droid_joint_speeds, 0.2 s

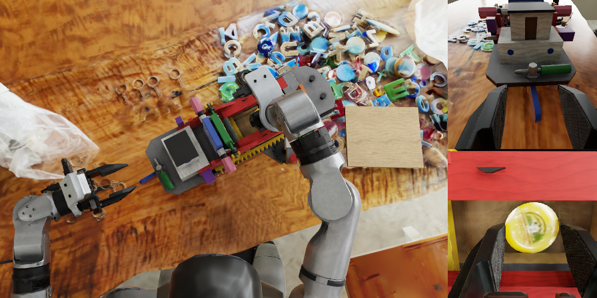R joints -116 -33 88 51 104 81 6, 370 -74 69, 27 15 -95, 50 -87 0, 44. L joints 15 66 35 -15 -59 16 -70, 226 187 106, 44 -87 -21, -89 -45 -2, 40. Camera 117 -2 846, 23 1 -97, 4 -100 0

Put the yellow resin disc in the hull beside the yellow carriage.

[-0.01, 0.00, 0.03, -0.03, -0.02, -0.02, 0.02, 0.31, 0.00, 0.00, 0.00, 0.00, 0.00, 0.00, 0.00, 0.51]
